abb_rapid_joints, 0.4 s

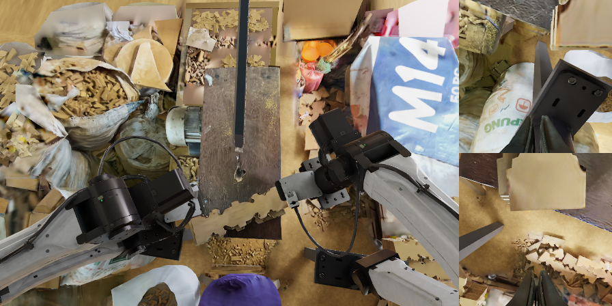R joints 31 80 51 -61 -16 -87, 163 -120 480, -14 24 -96, 89 46 -2, 6. L joints -53 50 42 -83 0 10, 60 191 510, 1 1 -100, -89 -46 -1, 7. Camera 58 -2 1123, 26 11 -96, 14 -99 -7
T_ROB_R: MoveAbsJ [30.7,79.9,50.7,-60.9,-15.8,-86.5], vmax, fine, tool0;
T_ROB_R: g_MoveTo 5.6;
T_ROB_L: MoveAbsJ [-53.1,49.7,42.2,-82.7,-0.4,9.7], vmax, fine, tool0;
T_ROB_L: g_MoveTo 7.4;

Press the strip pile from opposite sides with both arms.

Stop;
